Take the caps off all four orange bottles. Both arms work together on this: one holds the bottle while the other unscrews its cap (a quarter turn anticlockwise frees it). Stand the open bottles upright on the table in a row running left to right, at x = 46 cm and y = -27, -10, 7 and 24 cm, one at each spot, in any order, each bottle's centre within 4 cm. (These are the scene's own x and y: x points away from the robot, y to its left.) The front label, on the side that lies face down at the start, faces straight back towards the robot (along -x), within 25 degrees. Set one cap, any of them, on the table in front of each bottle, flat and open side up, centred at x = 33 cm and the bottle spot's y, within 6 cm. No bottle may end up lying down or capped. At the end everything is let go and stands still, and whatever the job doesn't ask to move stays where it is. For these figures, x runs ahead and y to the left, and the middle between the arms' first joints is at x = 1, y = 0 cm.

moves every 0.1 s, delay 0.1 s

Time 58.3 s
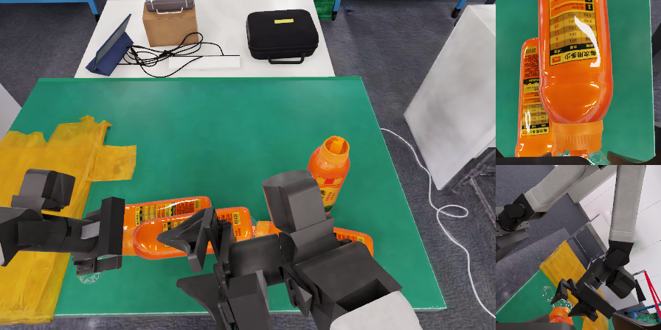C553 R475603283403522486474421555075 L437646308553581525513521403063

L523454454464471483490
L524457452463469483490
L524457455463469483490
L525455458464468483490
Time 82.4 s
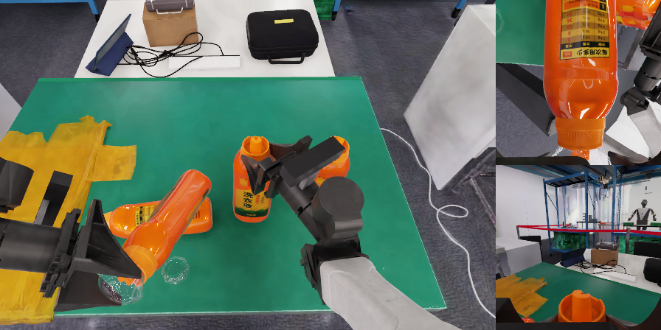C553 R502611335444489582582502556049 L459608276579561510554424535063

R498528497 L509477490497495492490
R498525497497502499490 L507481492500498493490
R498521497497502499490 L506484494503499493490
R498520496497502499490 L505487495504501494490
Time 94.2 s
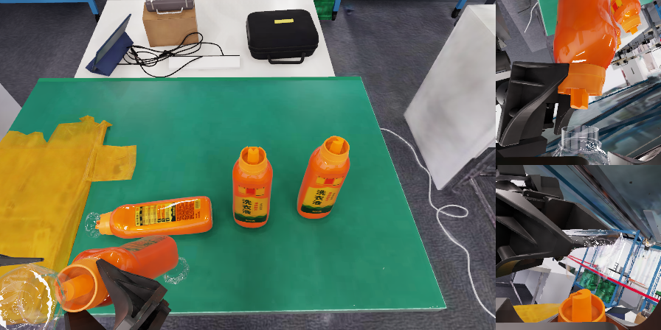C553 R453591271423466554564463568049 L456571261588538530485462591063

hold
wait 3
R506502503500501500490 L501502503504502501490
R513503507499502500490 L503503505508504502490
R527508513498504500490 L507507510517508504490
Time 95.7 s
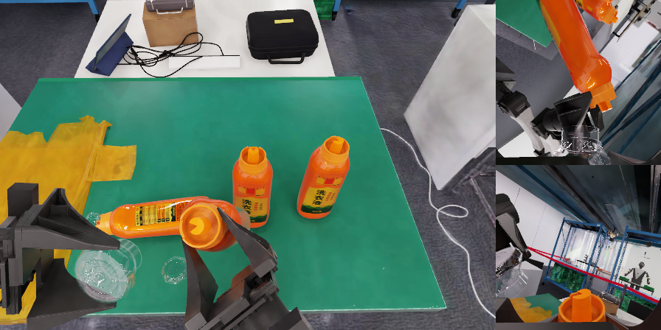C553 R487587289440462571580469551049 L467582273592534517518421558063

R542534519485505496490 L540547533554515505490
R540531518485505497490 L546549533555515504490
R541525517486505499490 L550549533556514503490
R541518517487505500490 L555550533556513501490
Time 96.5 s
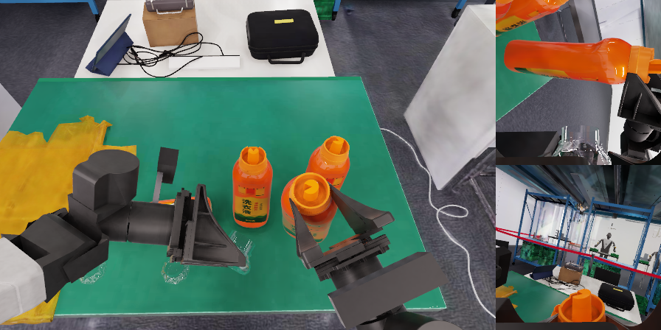C553 R522590302461475588591477534049 L499611288596528507528410468063

R542505515490505505490 L565548530556510492490
R544505514491505505490 L566543532556510490490
R545505513491505506490 L567538534556510487490
R546504512492505507490 L566537534555510485490
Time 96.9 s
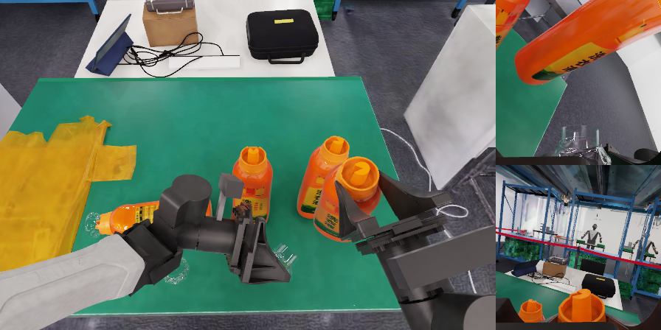C553 R538587306472479594595482525049 L519631293597524501518430431063

R547504512492505507490 L564539533553510485490
R548505512493505508490 L559544532549509485490
R550504511494505508490 L555546530546508484490
R547504510495504508490 L545543526539507485490
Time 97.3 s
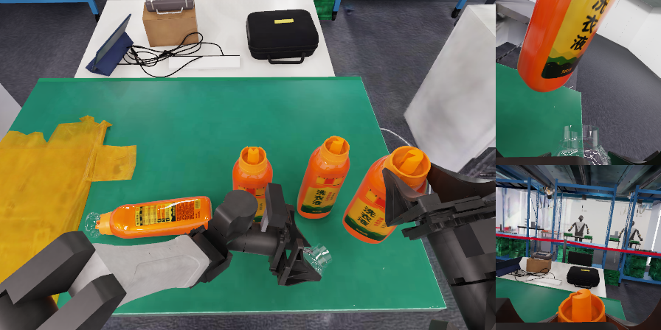C553 R556586310482483597598489516049 L538648300599515495501464407063

R543502508496504507490 L536540520533505487490
R536500507497503506490 L525529513525504489490
R531499505498502505490 L518521507520503491490
R525501505498501505490 L512514502514502492490
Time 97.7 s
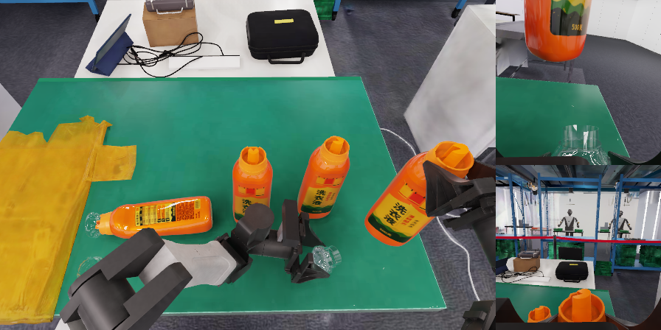C553 R570586312490487599599497510049 L547664306599510493494487401063

R522504504498501504490 L509513499511502494490
R517506504498501504490 L507511497509502495490
R515506503498501503490 L506510495507502496490
R511506503498501503490 L505506495506501496490
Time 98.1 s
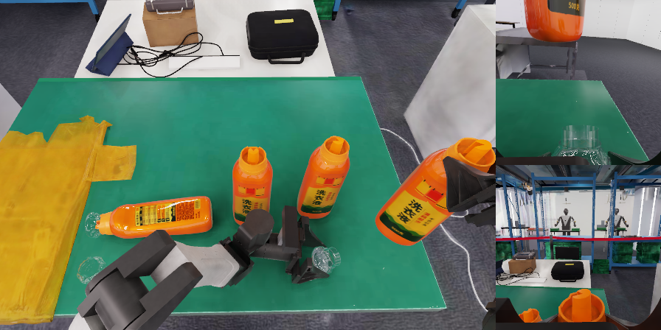C553 R576585313492488599600500508049 L548669307599508493493493400063

R508506503 L506502495506501496490
R506507502 L506501495506501496490
R505509502498500503490 L506501495505501497490
R505509502498500503490 L505502495505501497490
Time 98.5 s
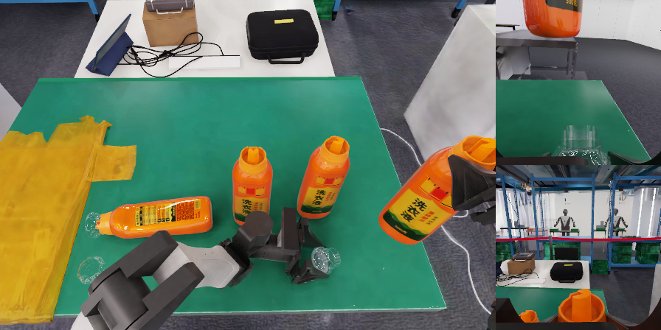C553 R577584313492488599600500508049 L548669307600506493493494400063

R505508502 L505503495505501498490
R503504502 L504503496504501498490
L503501498
hold
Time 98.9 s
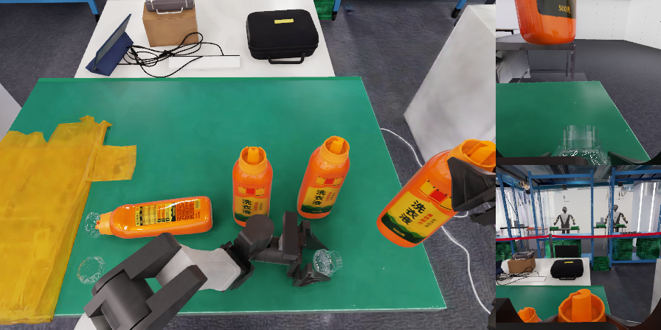C553 R578586313493489599600503508049 L549669306600505491492498400063

hold
hold
hold
L500500501499500500514
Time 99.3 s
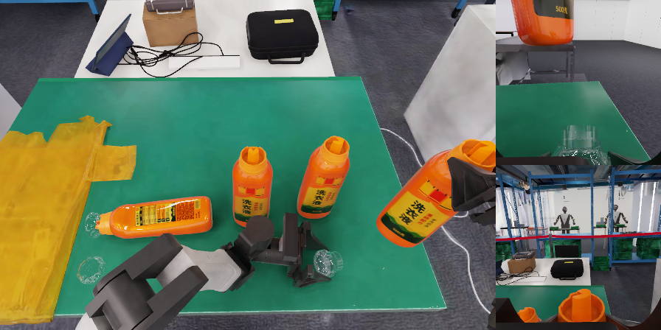C553 R578586313493489599600503508049 L549669305600504491491499400063

L500501501499500500511
L500500501499499500511
hold
hold
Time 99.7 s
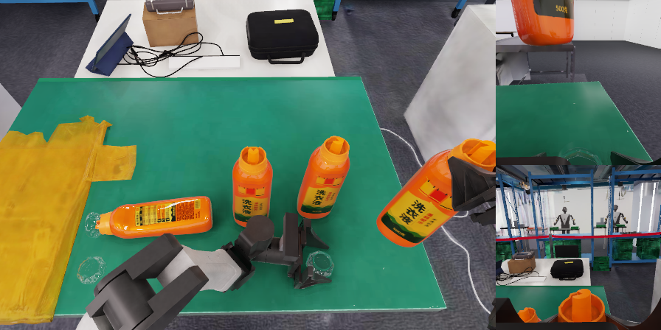C553 R578586313493489599600503508049 L549669306600504491491499400074

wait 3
L499494499
L499488499
L495474499499500502500
L491460498500500503500
L469449497500499508500
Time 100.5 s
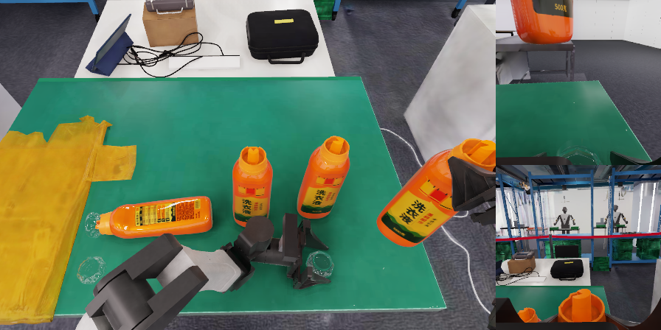C553 R578586313493489599600502508049 L549670305599505491491498400074

L450440498503498511500
L431449499504498515500
L418465503504498518500
L409486502501498521500
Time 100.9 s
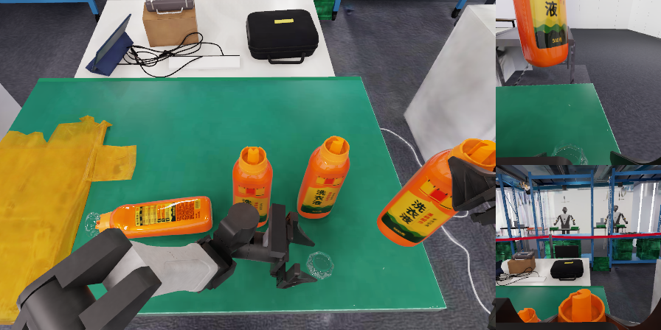C553 R578586313493489599600502508049 L535653303599515494494499400074

L405501497498499524500
L404507495497500524500
L404506494496501523500
L404503495496501522500
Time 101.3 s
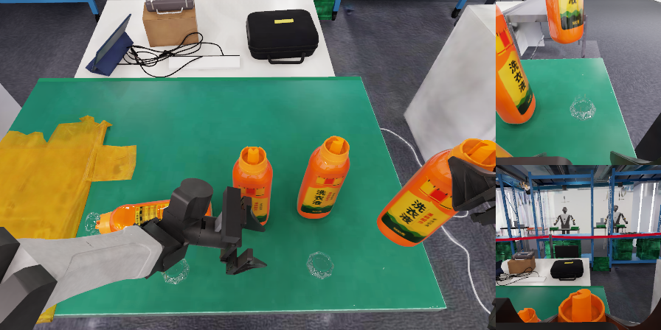C553 R578586313493489599600502508049 L508650309594534502502501400074

L405501494495501521500
L406500493495501520500
L408496495495501518500
L410489499497502517500
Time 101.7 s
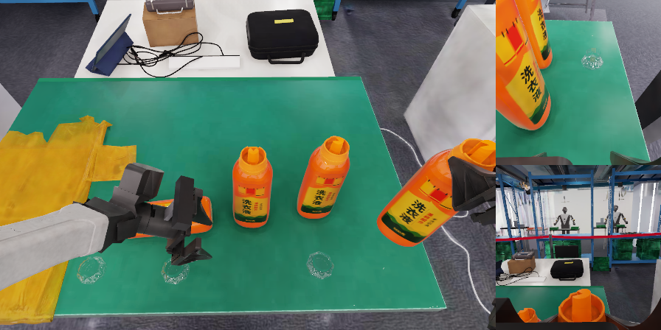C553 R578586313493489599600502508049 L479652313585552505507499400074

L411485502499502517500
L412484502499502517500
L412487500498502517500
L412491498497502517500
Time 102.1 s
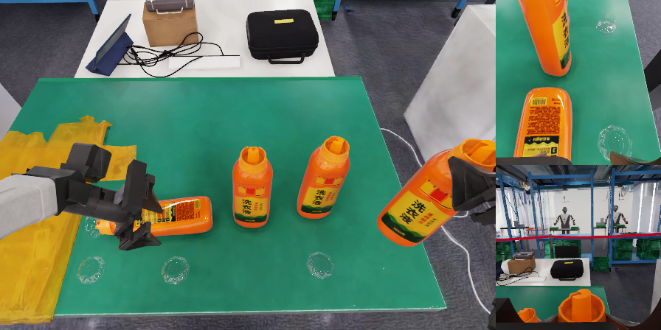C553 R578586313493489599600502508049 L452649320577564510512501401074

L412497497495502517500
L413502495493503517500
L414503495492503517500
L420507496492503516500
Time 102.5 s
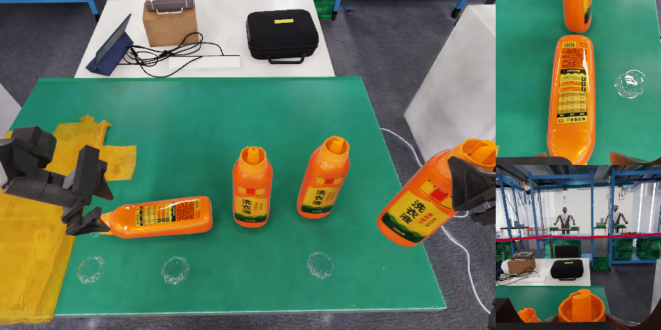C553 R578586313493489599600502508049 L424648326565575513516504401074

L425510497493503516500
L457520492493504511500
L486527489493504507500
L502519487494504503500
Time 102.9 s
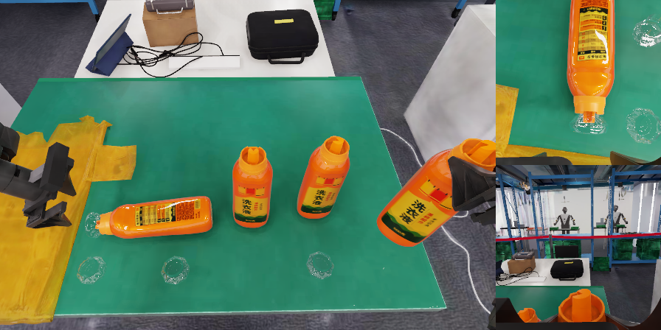C553 R578586313493489599600502508049 L402652330554583513517504402074

L506512488496504501500
L502506492498503501500
L499504493
L499504494
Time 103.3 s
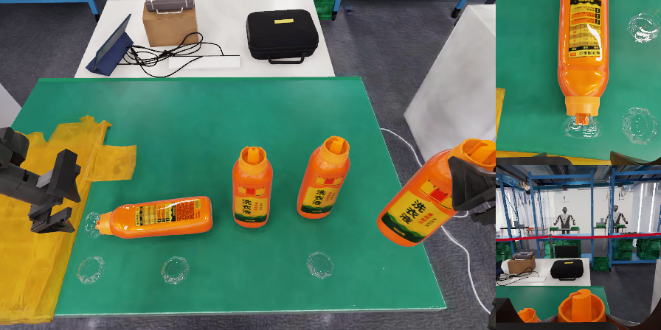C553 R578586313493489599600502508049 L404655328553584509515501401074

L499504494
L499502495
L499500497
L500500498
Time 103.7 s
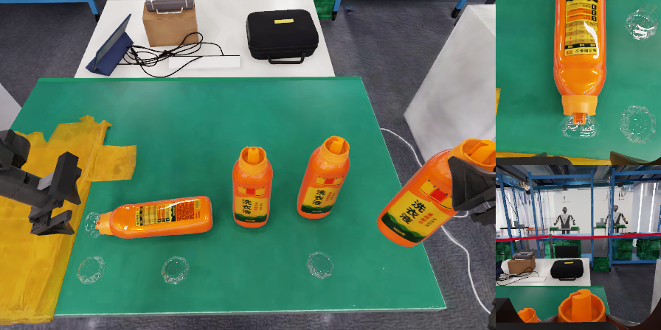C553 R578586313493489599600502508049 L404656327553585507514500401074

L500499498
hold
L500498499
L500498499
L500498499
L500498500
L500498500
L500498500
L500498500
L505508502
L509517503
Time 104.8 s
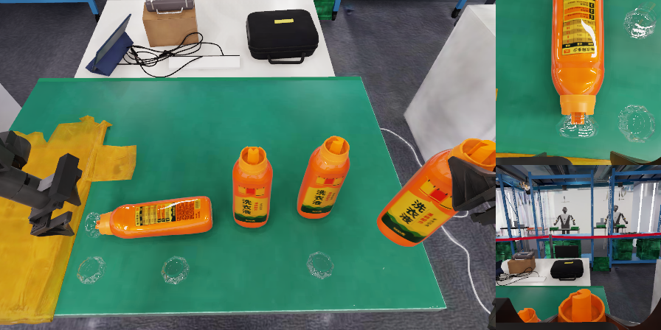C553 R578586313493489599600502508049 L404657327553585506513499401074

L511522504
L510518506
L509517508
L508518508
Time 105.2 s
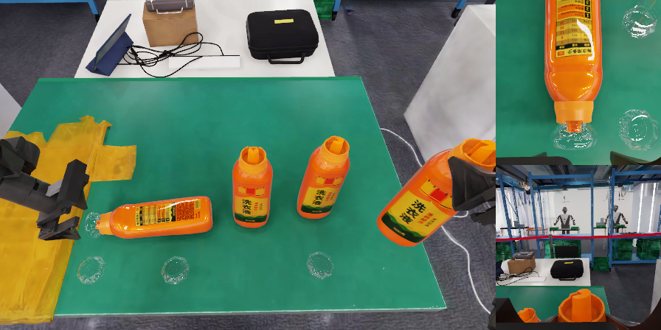C553 R578586313493489599600502508049 L406661326553585506511500401074

L508520506
L508521504
L507519503
L507518502
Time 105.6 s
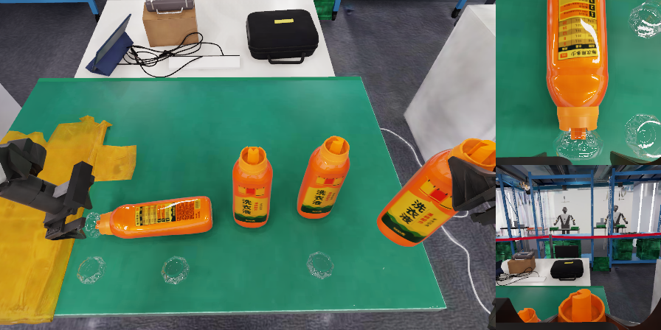C553 R578586313493489599600502508049 L408663327552585507511501401074

L507517502
L508518502
L507518502
L506516502
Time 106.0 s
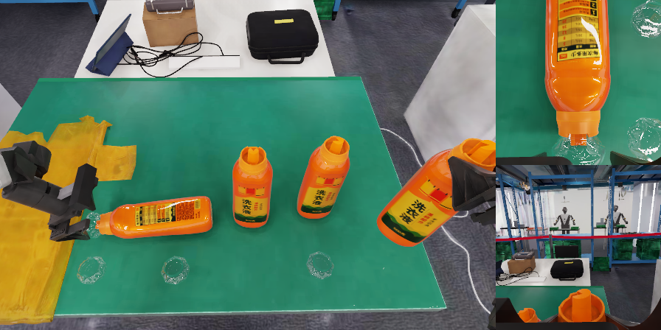C553 R578586313493489599600502508049 L409665328552585508512502401074

L505514501
L504512501
L504511500
L504511500
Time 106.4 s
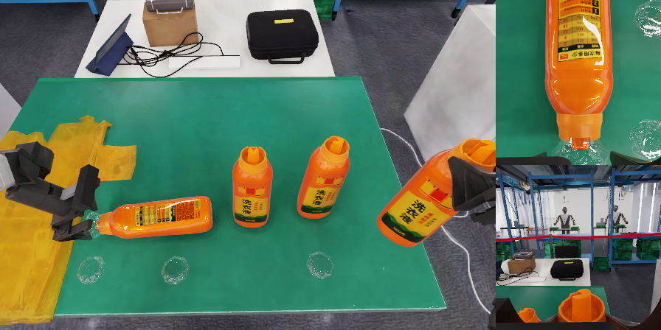C553 R578586313493489599600502508049 L409666328552585508512502401074

L504511500497499499500
L503510500
L502505500
L500499503
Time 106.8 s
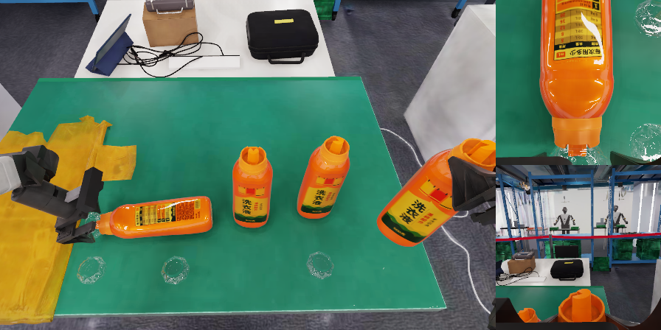C553 R578586313493489599600502508049 L410670327553585505512499401074

L500496504
L500496504
L500496504
L500497504
L500497504
L500497504
L500497504
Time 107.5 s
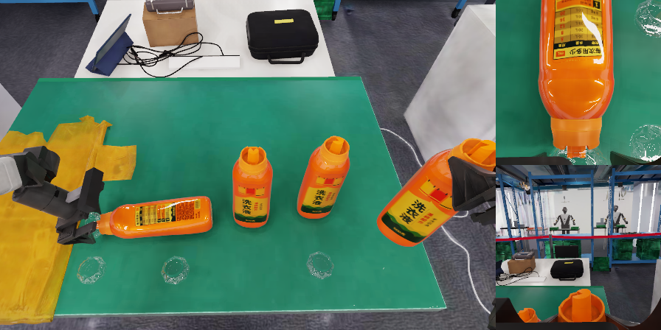C553 R578586313493489599600502508049 L410670327553585505513498401074

L500498502
hold
hold
hold
L501499500500500500460
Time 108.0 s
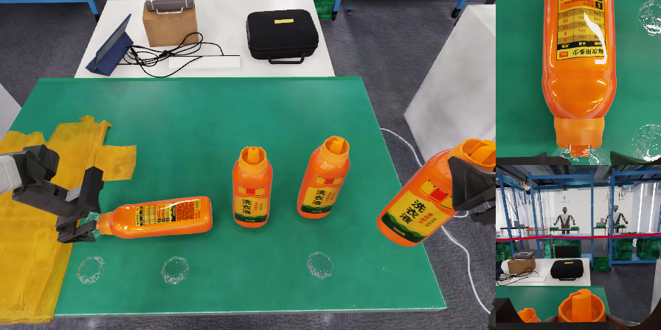C553 R578586313493489599600502508049 L410670328553585506513499401074

L501499500500500500460
L501499500500500500460
L500499499500500500460
L501499499500500500460
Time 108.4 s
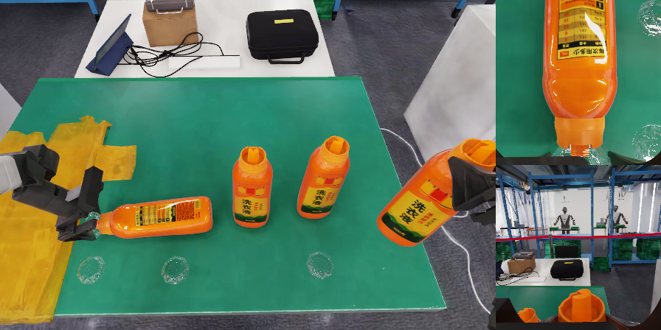C553 R578586313493489599600502508049 L410670328553585506513499401063

R497497512501499498490 L501492499
R494494524503497496490 L500485500
R488489545506495492490 L501472498499498499490
R482484560508495489490 L501460496499496498490
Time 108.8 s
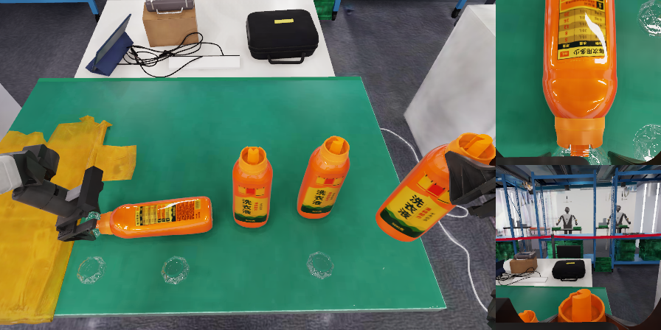C553 R577586318489489599599501511049 L410669328553585506513500401063

R475481569510495488490 L501452489497491496490
R472478571512497487490 L502448482495486494490
R464479566513497488490 L502450476493480491490
R458482561512498490490 L504454472491476488490
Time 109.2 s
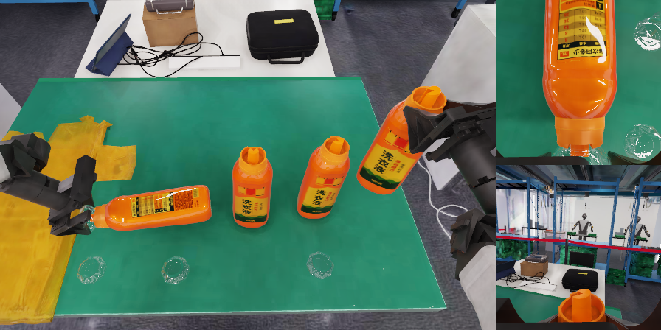C553 R566583340476484596597491523049 L410659328553585510520499402063

R447487551510497492490 L503460467489472485490
R440491543508497494490 L504467462487470484490
R434495531505497496490 L507471460485470483490
R431499523503497498490 L508472461485470483490
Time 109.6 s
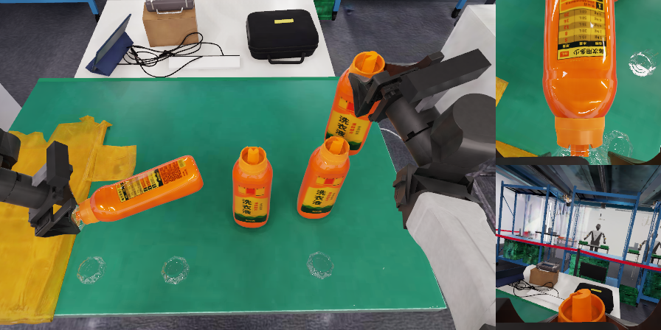C553 R545581357465478591593482532049 L408648323556580519544491410063

R429503514501497499490 L509472464487471483490
R428507509499497500490 L508472465488471483490
R427511503497497501490 L508473467489472483490
R427514501496498501490 L507474470489472484490
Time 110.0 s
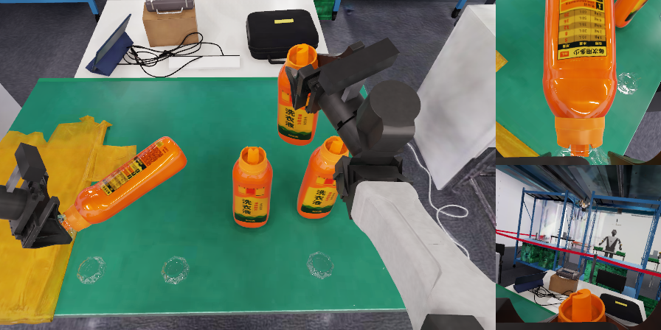C553 R518581360455477586589481541049 L407642314559576527565475428063

R427518497494498501490 L507475472490473484490
R428520495493498501490 L507476473490473484490
R429523493492498501490 L507476474491473484490
R429523492492498501490 L506477475492473485490
